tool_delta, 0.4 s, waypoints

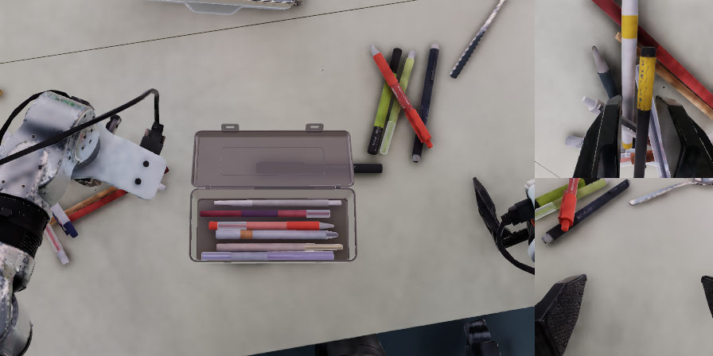R 282 809 177, -26 44 86, 92 -15 36, 82. L -192 812 182, 1 100 0, -37 0 -93, 24. Camera 844, 0 98 21, 100 0 0

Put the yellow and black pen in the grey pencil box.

R500500500500500500501 L499502503500499501476
